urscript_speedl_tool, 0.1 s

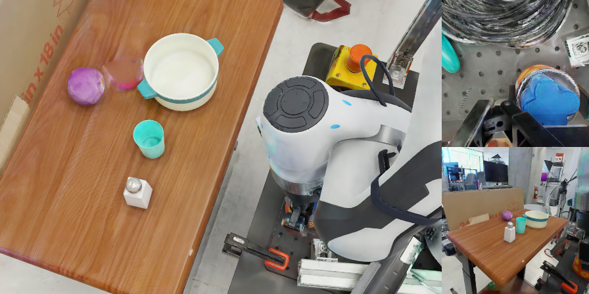R 143 864 218, 19 98 -7, -37 0 -93, 64. Camera 870, 0 94 34, 100 0 0

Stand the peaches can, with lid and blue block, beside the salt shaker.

speedl(in_tool([0.027, 0.000, -0.134, 0.00, 0.00, 0.00]), a=5)
rq_move(187)
